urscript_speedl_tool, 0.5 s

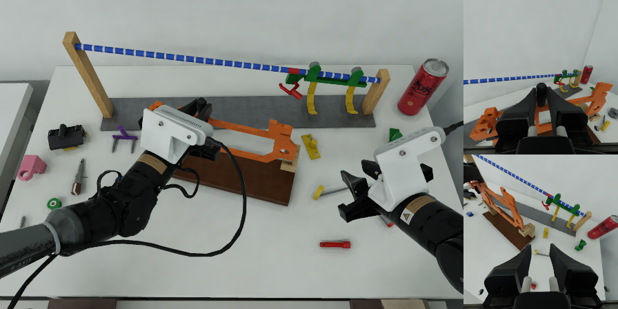R 197 501 251, -25 60 76, 91 -12 40, 31. L -61 474 365, 45 10 89, 89 1 -46, 18. Camera 705, -1 87 50, 100 1 0

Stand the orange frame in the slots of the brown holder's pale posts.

speedl(in_tool([0.000, 0.000, 0.000, 0.00, 0.00, 0.00]), a=5) # right
rq_move(169) # right
speedl(in_tool([0.001, 0.000, 0.000, 0.00, 0.00, 0.00]), a=5) # left
rq_move(255) # left
